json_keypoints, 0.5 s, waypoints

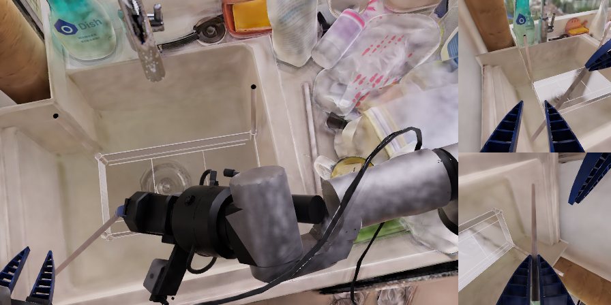R 340 154 124, 26 68 -68, 17 67 73, 9. L 295 293 119, 85 -31 -42, -34 -94 1, 31. Camera 188 22 910, 26 -5 -96, -19 -98 0
{"right": {"points": [308.1, 72.1, 206.5, 337.4, 144.3, 114.0, 342.1, 163.3, 134.8]}, "left": {"points": [192.8, 330.5, 170.0, 286.1, 269.1, 119.4, 303.4, 316.5, 119.0]}}

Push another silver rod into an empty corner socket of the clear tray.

{"right": {"points": [308.3, 89.0, 220.0, 346.6, 157.2, 128.5, 343.2, 172.6, 140.8]}, "left": {"points": [192.8, 330.4, 170.0, 286.1, 268.8, 119.5, 303.5, 316.6, 119.0]}}
